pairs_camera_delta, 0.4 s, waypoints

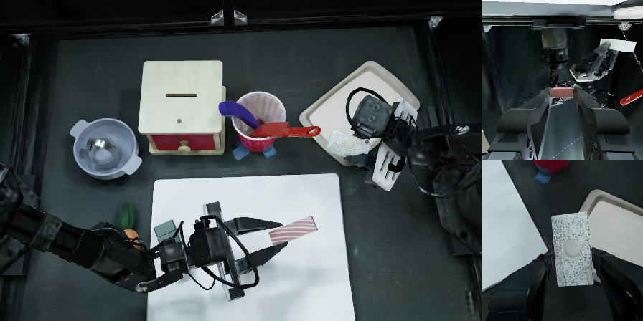R 203 -24 835, -56 -2 83, 41 -87 26, 36. L 59 121 742, 96 -23 14, -26 -91 32, 23. Camera 866, 0 -35 -94

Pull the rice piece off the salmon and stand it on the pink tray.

R: position x=+19 y=-54 z=+18 rotation rx=-1.8 ry=+7.5 rz=+11.4 grip=-11 | L: position x=+5 y=+1 z=-2 rotation rx=+31.0 ry=-6.3 rz=+2.2 grip=-10
